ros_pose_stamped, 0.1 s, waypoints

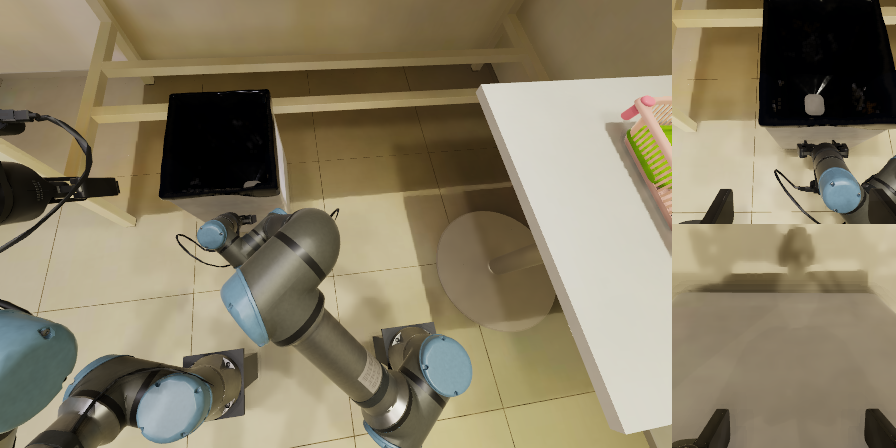R 536 247 -484, 49 0 -87, 0 100 0, 87. L 373 345 80, 49 0 -87, 0 -100 -1, 88. Camera 112 -12 512, 34 -10 -93, -13 -99 6
right_pose: {position: {x: 0.5359, y: 0.2469, z: -0.4844}, orientation: {x: 0.001, y: 0.967, z: -0.001, w: 0.255}}
right_gripper: {position: 0.0869}
left_pose: {position: {x: 0.3729, y: 0.3448, z: 0.0800}, orientation: {x: -0.967, y: 0.002, z: -0.256, w: 0.002}}
left_gripper: {position: 0.0876}

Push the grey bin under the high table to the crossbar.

right_pose: {position: {x: 0.5342, y: 0.2462, z: -0.4856}, orientation: {x: 0.000, y: 0.966, z: -0.003, w: 0.258}}
right_gripper: {position: 0.0868}
